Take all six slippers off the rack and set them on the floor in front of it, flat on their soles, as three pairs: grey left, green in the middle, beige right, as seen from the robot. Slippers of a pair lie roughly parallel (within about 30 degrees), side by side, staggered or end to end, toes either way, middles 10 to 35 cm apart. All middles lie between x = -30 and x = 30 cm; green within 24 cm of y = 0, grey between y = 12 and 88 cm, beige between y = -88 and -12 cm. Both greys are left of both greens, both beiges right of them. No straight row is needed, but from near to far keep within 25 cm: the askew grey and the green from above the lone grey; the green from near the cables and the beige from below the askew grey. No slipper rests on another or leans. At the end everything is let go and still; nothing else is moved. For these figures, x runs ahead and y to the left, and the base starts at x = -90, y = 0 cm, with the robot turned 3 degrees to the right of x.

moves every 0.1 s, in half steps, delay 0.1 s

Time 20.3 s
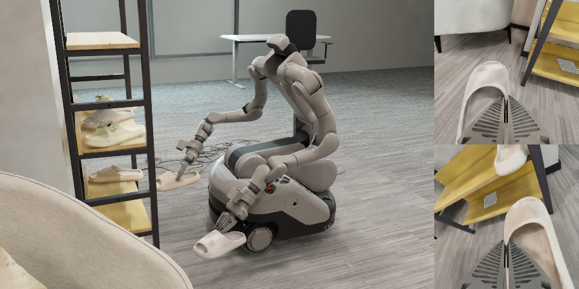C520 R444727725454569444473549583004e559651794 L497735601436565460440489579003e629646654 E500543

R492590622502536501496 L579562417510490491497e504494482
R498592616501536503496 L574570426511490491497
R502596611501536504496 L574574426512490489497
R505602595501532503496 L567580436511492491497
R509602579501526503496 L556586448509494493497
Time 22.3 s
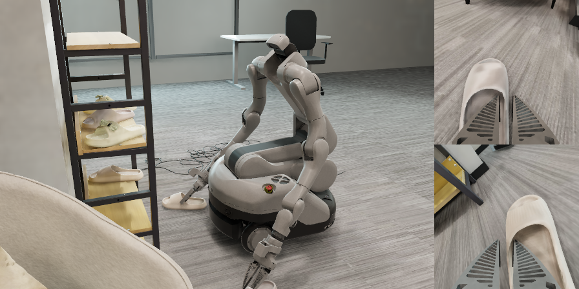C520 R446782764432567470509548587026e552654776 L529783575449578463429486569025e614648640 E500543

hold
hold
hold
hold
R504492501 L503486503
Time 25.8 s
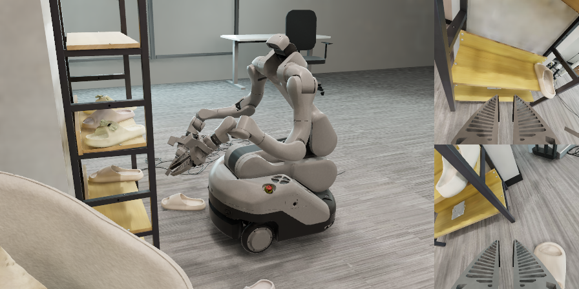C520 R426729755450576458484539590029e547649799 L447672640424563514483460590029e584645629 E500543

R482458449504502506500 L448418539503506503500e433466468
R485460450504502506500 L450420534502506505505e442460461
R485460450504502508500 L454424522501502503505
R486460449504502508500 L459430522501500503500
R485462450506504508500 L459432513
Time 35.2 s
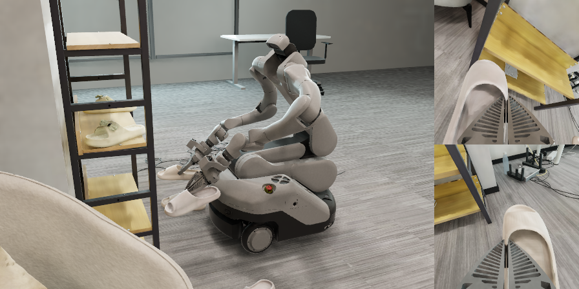C520 R443735767430571491498510599003e580647796 L464701634429570500453451573003e573586591 E500543

R510548586500508494497 L569620422495488496497e516558510
R510552586500508494497 L583626425496488494497
R509554584500510494498 L582624427495488496497
R509560579500508494497 L580622428495490496497
R507562572498508495497 L583624431496490494497
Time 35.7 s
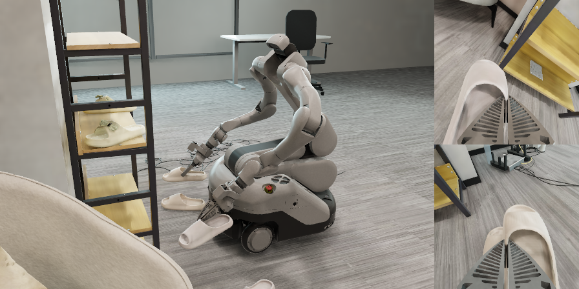C520 R446748789435576496506510599003e578647797 L479728615429570491445454570003e575599593 E500543

R504564561499506497497 L581624437496490494497
R504564550499506497497 L578624445497492497497e509582535
R503560535 L568616458497494497497e512582540
R502558526500502500497 L578622470498496493497
R500556517 L562610486499498496497
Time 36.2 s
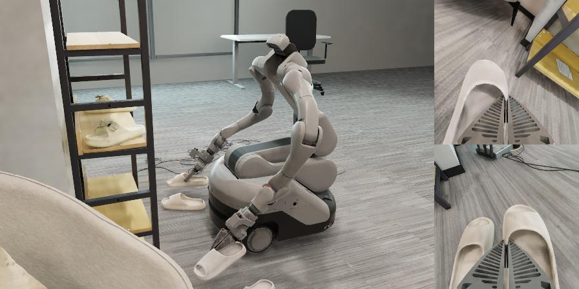C520 R450765802438578498511510599003e572649796 L494755600431570483440457567003e575616601 E500543

R500554513 L544596490
R499550504 L534586501501498496497
R497548501500500500498 L528580504
R499538496 L518568517
R501530492 L514560526
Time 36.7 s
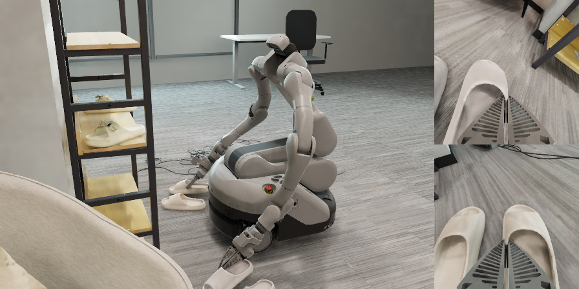C520 R452778806439579499512510599003e565651792 L501775597432571482438458566003e573632613 E500543

R499520489 L509544524e503538547
R499512491 L507530517
R498504493499500502525 L517520512499500497524
R498500493499500502524 L516512510501500496524
R498498493500500500519 L512506502501500498518
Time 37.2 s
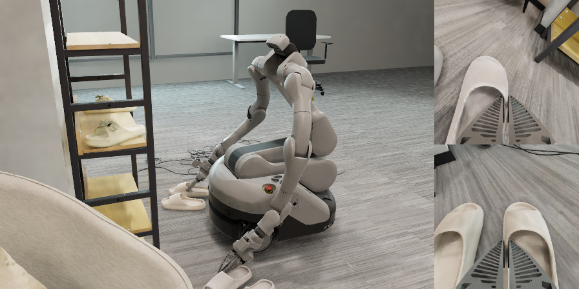C520 R452782805438579499512510599016e562652789 L501782601432571482438458566016e572639622 E500543

R498498495 L507502498
R499502496 L506504500
R501502496 L506504500
L504502499
R499498496
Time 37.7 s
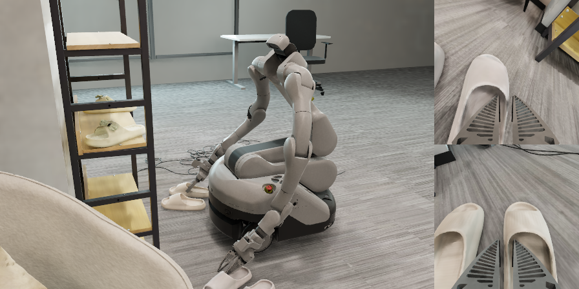C520 R452782805438579499512510599025e562652789 L502782601432571482438458566025e573639622 E500543

hold
hold
hold
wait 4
R504486499 L506488502
R509470499 L509476503
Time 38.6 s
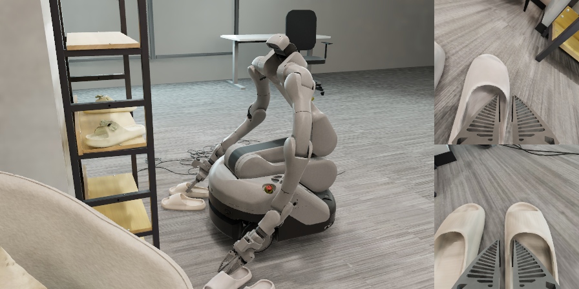C520 R452781804438579499512510599025e563652790 L503783601432571482438458566025e573638621 E500543

R515454501499498502500 L508464496
R516444501 L505458493497502501500
R517434495498498499500 L504452495
R515426488498496499500 L502446494500502500500
R505414479498494499500 L496438494
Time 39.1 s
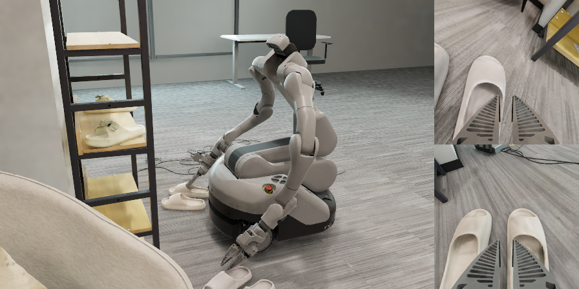C520 R455768802438578497510511599025e574649796 L506775603433572484439458567025e577631612 E500543

R499408472498492499500 L490432492499504502500
R485396457497488501500 L476422496499508502500
R477388445497484501500 L468416495500510500500e526428450
R463384434497482501500 L448408497501512498500e523418451
R455386429497482501500 L446410498501514496500
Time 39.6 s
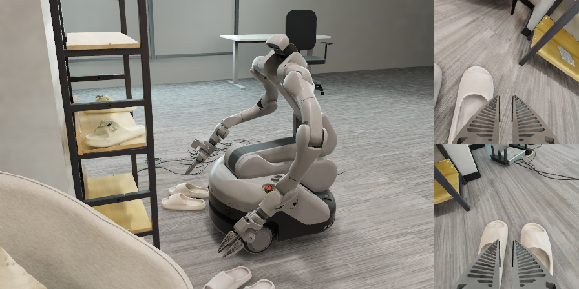C520 R452744791438578490501513599025e580644804 L502758605433573489443458571025e580616600 E500543

R446388424497480501500e456508510 L430412499503516497500
R437386419497478503500 L418412497501516498500
R434386416497480503500 L415418500501516498500
R431386417497480503500 L414420504500516500500
R430384416496478505500 L414422504500516500500
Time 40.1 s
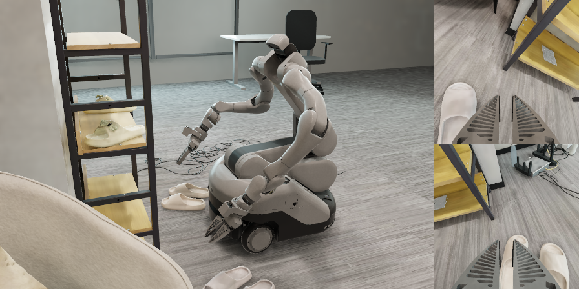C520 R440718772442578478484516597025e568645807 L486739607435576500452459578025e581599593 E500543

R429382418496478505500 L413422508499516497500
R435380420498480506500 L411416512498516499500
R436376421498482506500e384486498 L410412515498516499500
R449384427497484508505e396478506 L415406519498516499500
R454398450502486507505 L418402522497514501500
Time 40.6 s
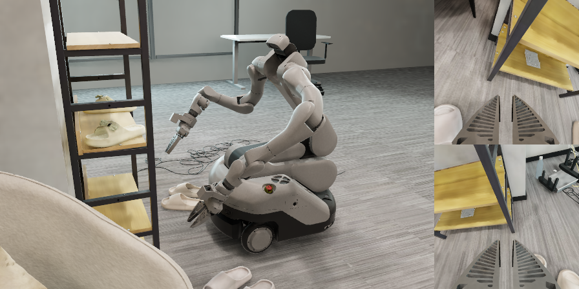C520 R428692751445576466467518593026e543645804 L467721610438578508463461584025e577589591 E500543

R468412453501488504505 L428396524497510501500e494472498
R469416455500490506500e430468512 L436394533497510503500e497476497
R475418457498490506500e438456532 L462408537496508501506
R471416467501492504500 L463400538496506501506
R472410465501494504500 L458384534494506504500
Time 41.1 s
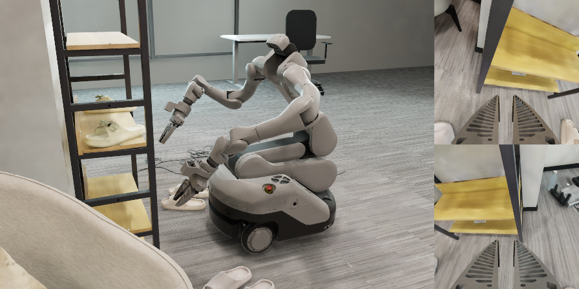C520 R423673739448575460456517588030e525638806 L453697617439578510470465589029e575582590 E500543

R471400460498494506500e436432537 L463384534494504504500
R471388456497494508505e435412547 L469382534494502506500
R469378462499494508505 L473382535494502506500e507480498
R467370461499496508505 L477382535494500506500e506484500
R468366459497498508500e431400516 L489400538495500502500
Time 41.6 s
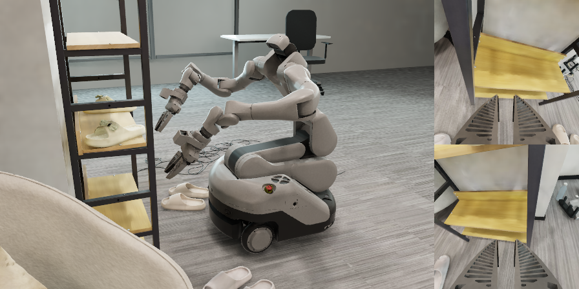C520 R421652727450575456449516585034e510622812 L445668623435576506473470591030e575574590 E500543

R466372463495500507500e442400516 L489396538495500502505
R462376476495504507500 L480382533494498506505
R467390478495504507500 L477380530495498507505
R471398473494504506500e464424500 L473378529497496508500
R472406478494506504500e471422505 L471376522498496506500
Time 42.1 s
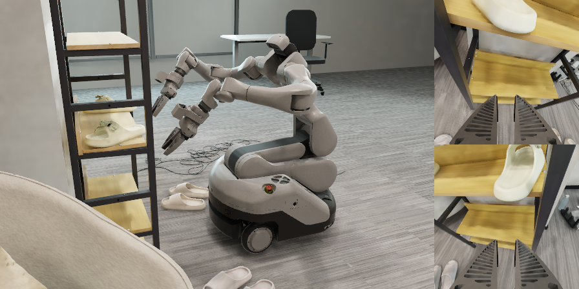C520 R417630718450573454447516584035e496604812 L442643630434575501471474592035e573568590 E500543

R467402480494506504500 L467376520498496506500
R465408479494508504505 L461378510498494506500
R467414478494508504505 L456382506498492506500
R463414479494508506500 L444372491497488509500e469386534
R460414480494510506500 L437370487496488511500e472396539
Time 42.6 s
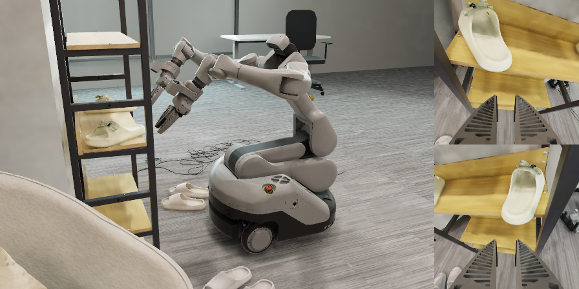C520 R412615712448573455451517585039e490589811 L435621633434575495466476591036e565554594 E500543

R460424474494512504500e480430485 L429382480497486509500
R455418472494512506500 L423398473497482509500
R446416466494514506500 L423432465495480507500
R444432466496516505500e478426465 L422446462494482504500
R428430462497520508500 L428464462494482504500
